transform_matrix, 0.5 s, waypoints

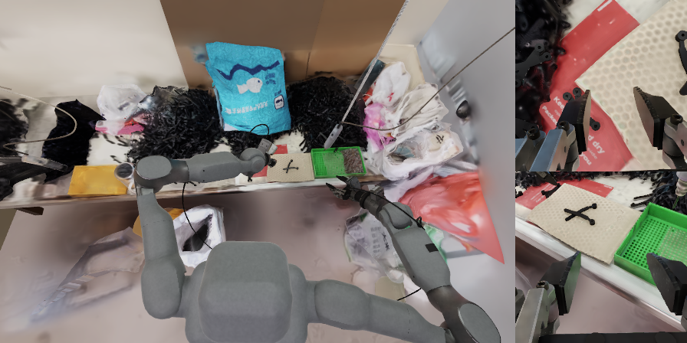R 457 -335 154, 64 50 -59, 61 -79 0, 59. L 591 -70 66, 43 -25 -86, -52 -85 -1, 36. Camera 34 -12 1203, 40 0 -92, 4 -100 2
right matrix: 0.467 0.615 0.636 0.457 0.359 -0.789 0.499 -0.335 0.808 -0.005 -0.589 0.154; gripper: 0.059
left matrix: 0.735 -0.522 0.433 0.591 -0.455 -0.853 -0.255 -0.070 0.502 -0.010 -0.865 0.066; gripper: 0.036

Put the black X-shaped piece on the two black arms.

right matrix: 0.466 0.615 0.636 0.457 0.359 -0.788 0.499 -0.335 0.808 -0.005 -0.589 0.154; gripper: 0.060
left matrix: 0.851 -0.175 0.495 0.595 -0.151 -0.985 -0.088 -0.032 0.503 0.000 -0.864 0.061; gripper: 0.041
